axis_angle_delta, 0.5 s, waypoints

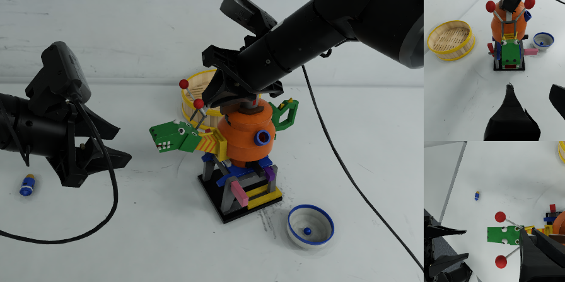R 402 15 255, 25 66 -71, 36 -74 -57, 10. L 313 146 235, 43 -63 -65, -87 -47 -12, 50. Camera 14 19 515, 74 -1 -67, 0 -100 1

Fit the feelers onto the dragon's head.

right position: -0.3 0.1 -0.2; rotation: -0.75 0.28 0.60 0.4; gripper: 0.0
left position: 0.0 0.0 0.0; rotation: -0.47 0.56 -0.68 0.1; gripper: 5.0
